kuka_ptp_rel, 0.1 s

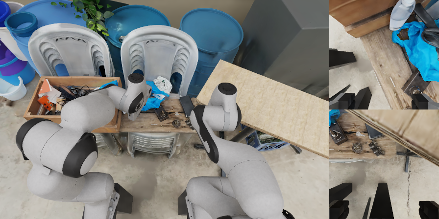R joints 0 -41 0 -159 -1 119 44, 323 -278 326, 1 -1 -100, 2 -100 1, 78. L joints 3 -3 -27 -141 -1 138 -45, 435 86 230, 1 1 -100, 92 -40 1, 64. Camera -105 -43 1180, 50 -1 -87, 3 -100 2

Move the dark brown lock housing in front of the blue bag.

L: PTP_REL {A1 -0.41, A2 2.12, A3 -0.22, A4 1.52, A5 1.16, A6 0.31, A7 -4.06}
L: GRIP(67.8)
